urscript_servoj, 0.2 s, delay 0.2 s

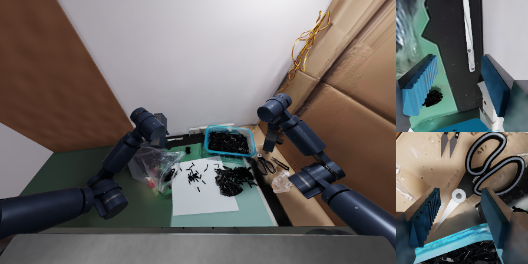R joints 148 -90 49 66 29 -124 -24, 514 -379 106, -9 -22 -97, -87 50 -3, 37. L joints -116 -107 132 -92 6 103 -132, 588 183 107, 37 -8 -93, 93 0 37, 39. Torso joints 551. Base. Head 0 52. Camera 154 1 703, 62 0 -78, 0 -100 0
servoj([2.5911, -1.5711, 0.8603, 1.1469, 0.5104, -2.1642, -0.4138]) # right
rq_move(152) # right
servoj([-2.0222, -1.8631, 2.3038, -1.5993, 0.1075, 1.7946, -2.3066]) # left
rq_move(146) # left
set_torso([0.551])
set_base([0.000, 0.000, 0.0000])
set_head([0.0001, 0.8990])

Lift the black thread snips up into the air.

servoj([2.4624, -1.4611, 0.8736, 1.0295, 0.4298, -2.0641, -0.4579]) # right
rq_move(151) # right
rq_move(145) # left
set_base([0.000, 0.000, -0.0054])
set_head([-0.0001, 0.8969])
